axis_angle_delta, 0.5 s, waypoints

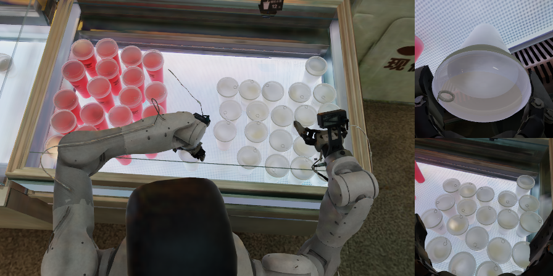R 458 -348 450, 94 24 -25, 25 -97 2, 126. L 426 27 160, 4 -2 -100, -42 -91 0, 101. Camera -5 -48 1331, 39 1 -92, 6 -100 1

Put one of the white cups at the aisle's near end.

left position: 0.4 5.6 -2.0; rotation: -0.07 -0.55 0.83 0.3; gripper: 7.7
